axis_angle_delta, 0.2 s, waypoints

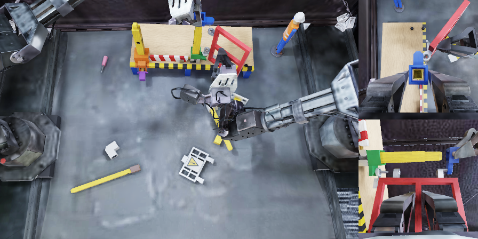R 202 -102 183, 100 5 -1, 2 -3 100, 9. L 259 -42 257, -4 -49 -87, -100 7 0, 27. Camera -177 20 787, 31 -1 -95, -3 -100 0

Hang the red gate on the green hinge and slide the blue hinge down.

right position: 0.8 -0.1 0.4; rotation: -0.23 -0.51 -0.83 2.6; gripper: 0.0
left position: 0.0 0.0 0.0; rotation: 0.22 0.96 0.19 0.1; gripper: 0.0
